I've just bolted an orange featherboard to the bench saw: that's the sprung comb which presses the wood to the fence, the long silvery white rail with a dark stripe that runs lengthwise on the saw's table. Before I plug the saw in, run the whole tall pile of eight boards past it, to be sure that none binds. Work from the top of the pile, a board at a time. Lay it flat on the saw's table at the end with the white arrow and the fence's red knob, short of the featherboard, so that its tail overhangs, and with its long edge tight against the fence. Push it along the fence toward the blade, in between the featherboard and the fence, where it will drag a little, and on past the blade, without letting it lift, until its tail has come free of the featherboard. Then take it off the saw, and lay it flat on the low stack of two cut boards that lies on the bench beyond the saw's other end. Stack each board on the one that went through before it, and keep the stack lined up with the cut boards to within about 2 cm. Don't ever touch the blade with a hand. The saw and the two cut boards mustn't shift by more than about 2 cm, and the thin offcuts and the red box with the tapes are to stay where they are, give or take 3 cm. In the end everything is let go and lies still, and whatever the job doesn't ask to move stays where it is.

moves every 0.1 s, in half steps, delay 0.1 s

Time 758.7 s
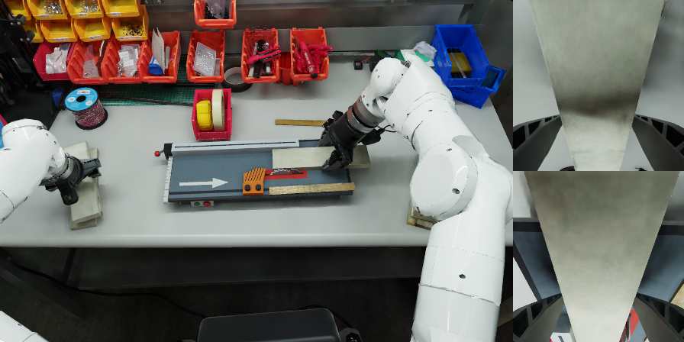C555 R527704399454589504502506400061e562620320 L375709392486591538406500466060e389615288

R504504498
R504484498 L500472500
R504466500 L500446500
R502438502 L498420504
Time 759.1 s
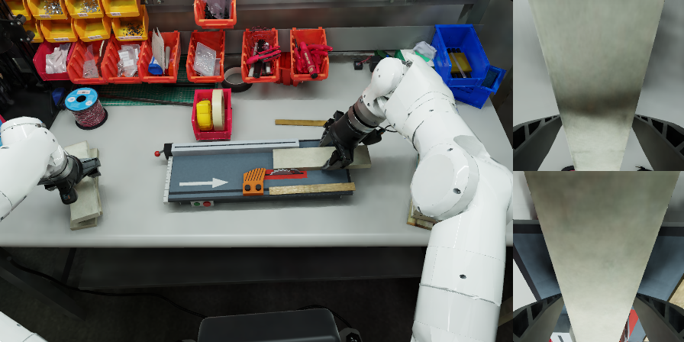C555 R528702398455589503501505400061e563619319 L375704391486592538406500466060e389613287

R500418504 L498410504e515462489
R496432504 L498440506e514470497
R496456506 L494476506
R494474502 L494500500
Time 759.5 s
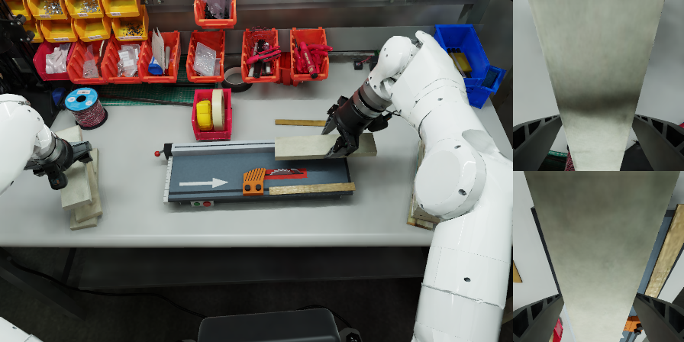C555 R528690398455589504501505400061e562615318 L375693392486591539406500466060e391608285

R494476502
R494478500
R494478502
R494478502 Le512488505
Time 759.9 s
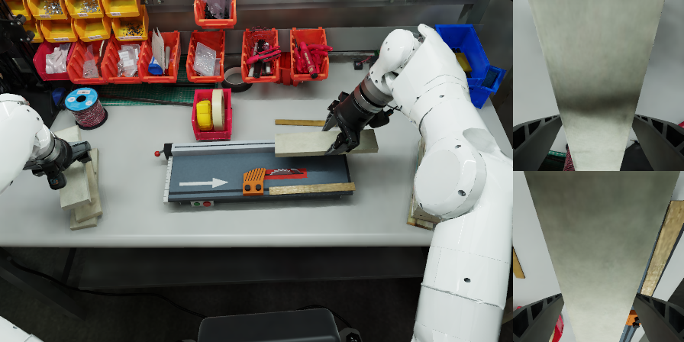C555 R528687398455589504501505400061e562614318 L375693392486591539406500466060e391608285

R494478502 Le512486505
R494484500 L496496500
R494490500
R494494500
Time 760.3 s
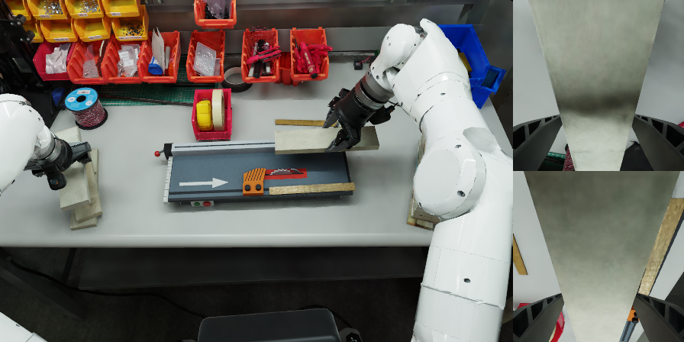C555 R528685398455589504501505400061e561614318 L375693392486591538406499466060e392607286

R494494502
R494494502
R496496500
hold
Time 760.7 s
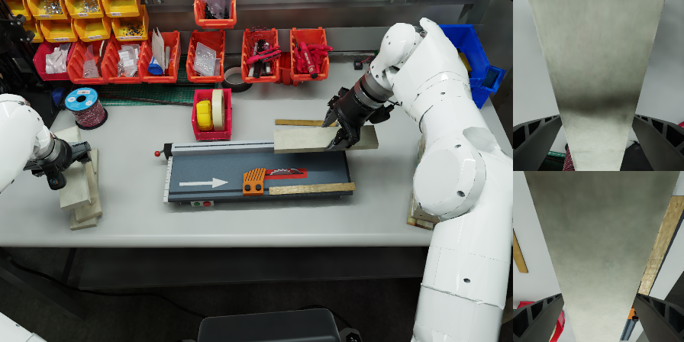C555 R528685399455589504501505400061e562613317 L375693392486591538406500466060e393606286

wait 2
R518500497500514500490 L526500499500486500490
R538500494500530500490 L554500496500472500490
R553498488498536500490 L572500495498470500490
R551498488498534502490 L570500495498468502490
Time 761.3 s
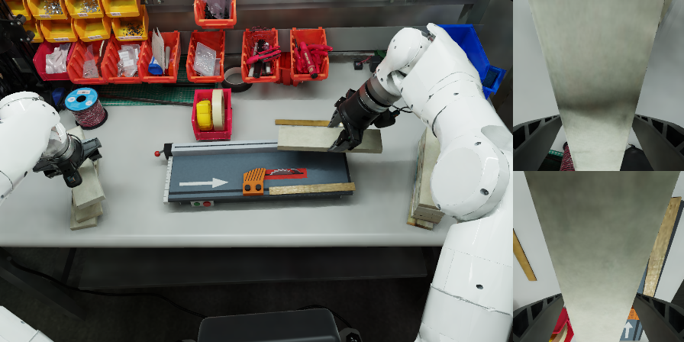C555 R533685398456589512484505401061e566608313 L384693391481591536413501450060e397603288

R532498491500522502490 L546500498498480502490
R534498492500524500490 L552502498498480502490
R540498492500530500490 L558504495500468500490
R534498492500522500490 L554502498500482500490
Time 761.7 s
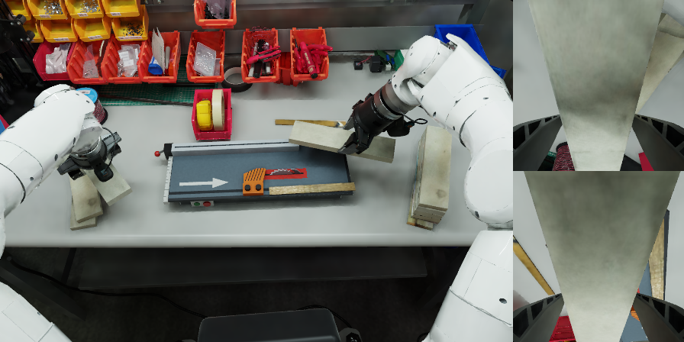C555 R540685397459589520465505406061e573602306 L395693391473591531426501433060e405599293

R534500492500522502490 L550502498498480502490
R542500492498530502490 L560504497498468502490
R536500492498524500490 L554502502500482500490e529506525
R532498493500522500490 L548502500500480500490e527510525
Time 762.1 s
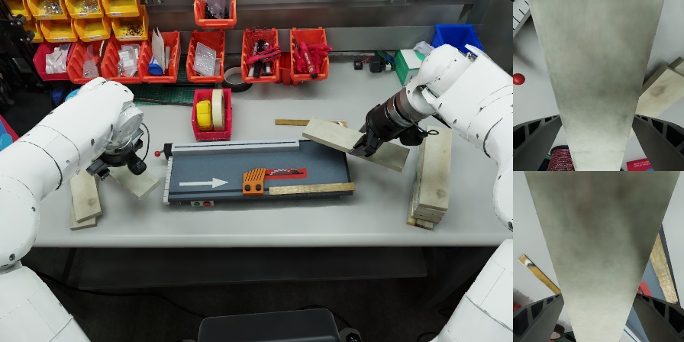C555 R547684396462589526450504414061e577598300 L406692391468591526437500422060e413598298

R540500494500530502490 L558504497500468500490
R534502494500524502490 L556504501498480500490
R532500491500522500490 L552502500498480500490
R540500492500530500490 L558502499500468500490
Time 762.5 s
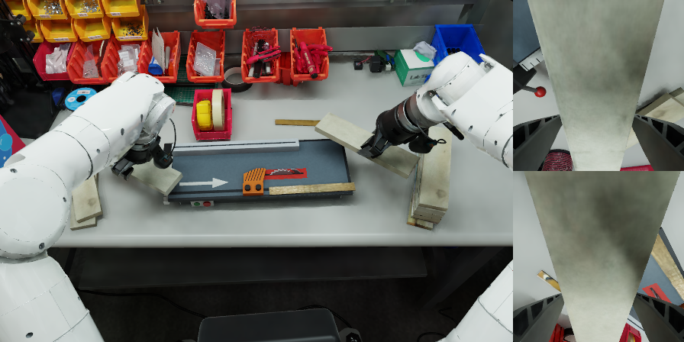C555 R553684395467589533435504424061e581597295 L415693390464591518454500411060e420600303

R532500491500522500490e525500475 L552502502500480500490
R532500491500522502490e527502475 L550504500500480500490
R538498494500530502490 L558502497500468500490
R530500493500522500490 L554504500500480500490
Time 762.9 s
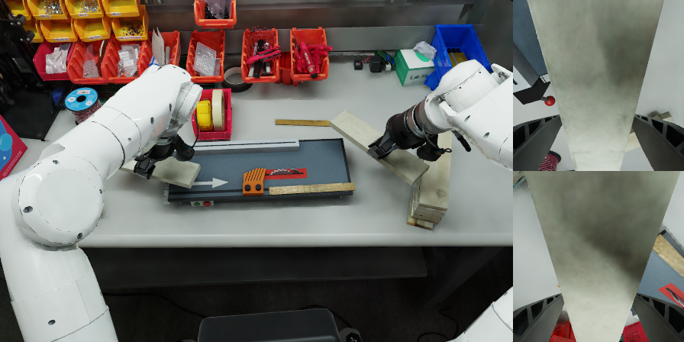C555 R561684394474589538421503439061e585596290 L428692389461591511473500404060e430603309

R530500491500522500490 L550506502500478500490
R540502492500530502490 L558508497498468500490
R532502491500522502490 L552508500498480500490
R534502492498522502490 L544524502500482500490e555530517
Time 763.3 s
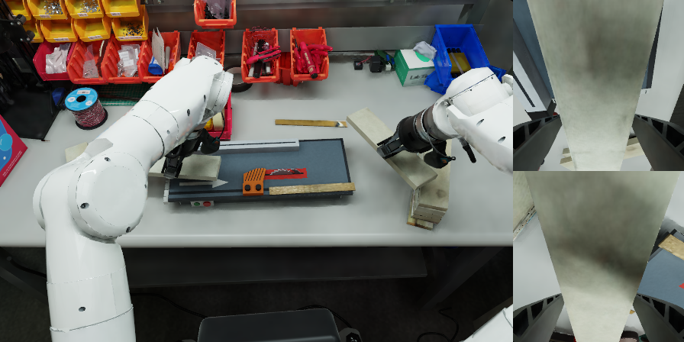C555 R568684392481588542411502455061e588595285 L440694389460592503491500400060e442609314

R544500492498532500490 L546540500500474500490e563544521
R532500493500522500490 L528530501500484504490
R528502491500520500490 L506532502
R544502492500532500490 L498538500
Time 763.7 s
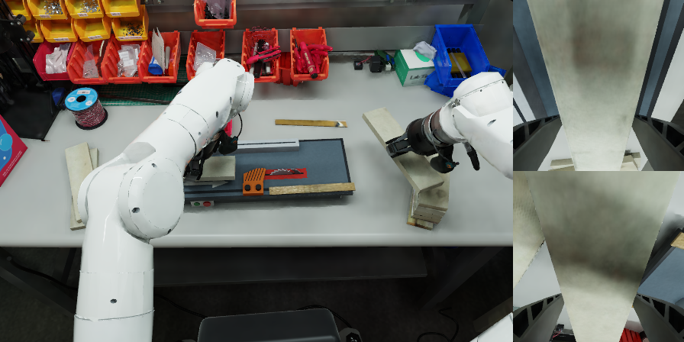C555 R574684392487588545405502470061e589594283 L445699389459591500501501400060e449614316

R553502488498538500490 L500534496
R551502488498536500490 L500520496
R553504488500536500490 L498508500500500500522
R553504488500536500490e482482495 L498504500500500500522
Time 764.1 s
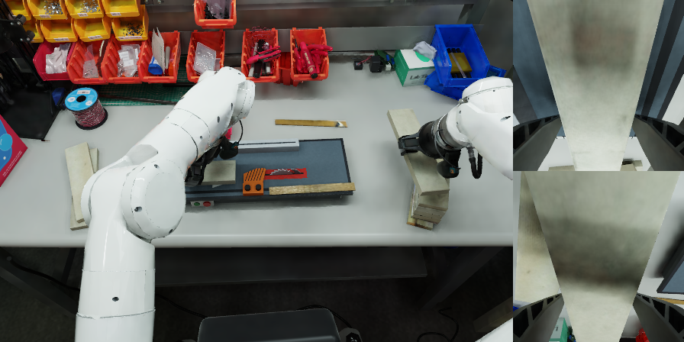C555 R584684390499589546400500497061e589593281 L445703389459591500501500400062e448613316

R553508488498536500490e478482501 L500496502514500499518e497460482
R557510489498536498490 L502488506528500499500e479430469
R553524488498534498490 L490476504532500503500
R547536490498532498490 L500484502530500499500
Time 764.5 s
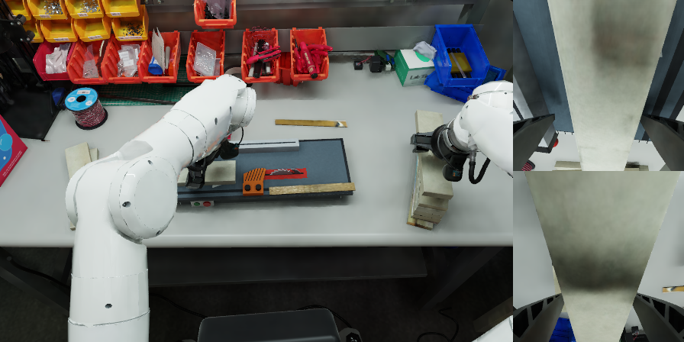C555 R594686388510589545403499523061e586591282 L445701391459590516501518402080e446607313

R528546491498518498490 L503490518524500499500
R512548493498506498490 L502494534520502499500
R504534494 L500498538516500499500
R504520494 L501504530510500498500
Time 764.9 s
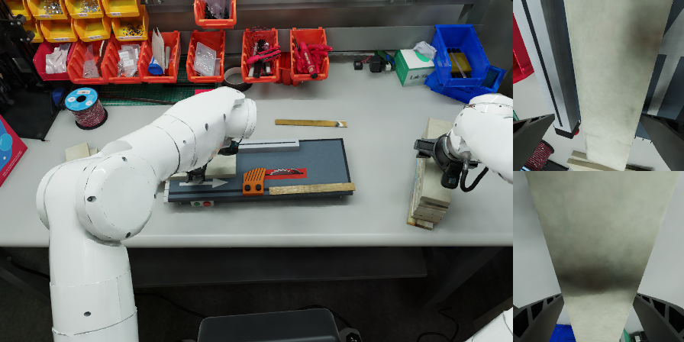C555 R597694387514589543405500531061e586592284 L445699398459586531501535406081e442603311

R504508496500500500520 L501506518
R504506496500500500520 L500504506e508502500
R502504498500500500517 L498504502e508500500
R502504498
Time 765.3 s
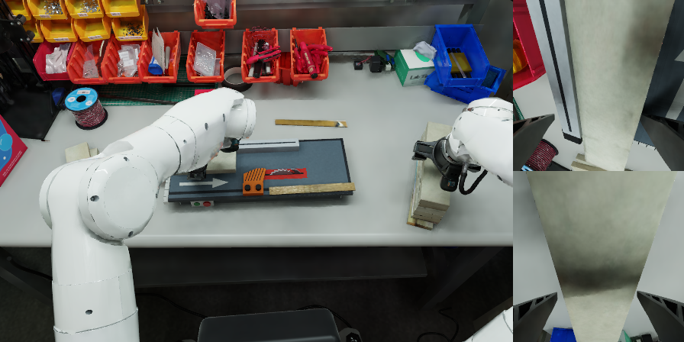C555 R597694387514589544405500531080e586592284 L445700399459586532501536407081e442604311

R502504498
R502504496
R502504496
R502482498
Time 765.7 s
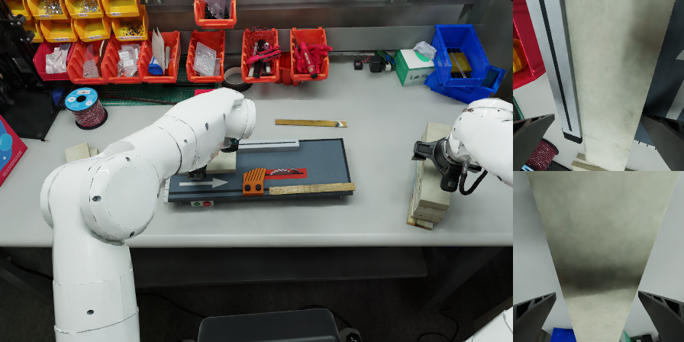C555 R597695387514589543405500531080e586592284 L445700399459586532501536407081e442604311

R500464498
R502464502
R500472498
R500476492
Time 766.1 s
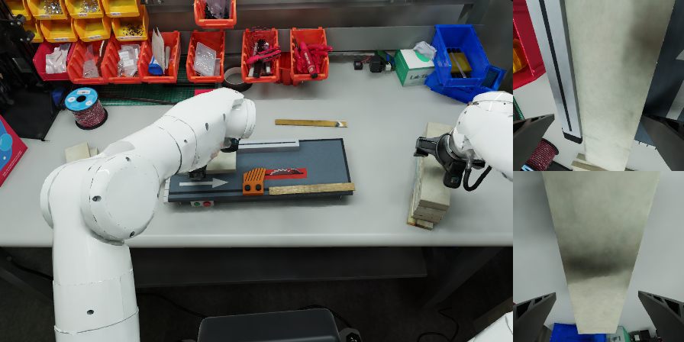C555 R597689386514589543405500531080e586591282 L445700400460586532501536407081e443603311

R498478490 Le514496497
R498482492 Le518494497
R498484492 L500496502
R498486492
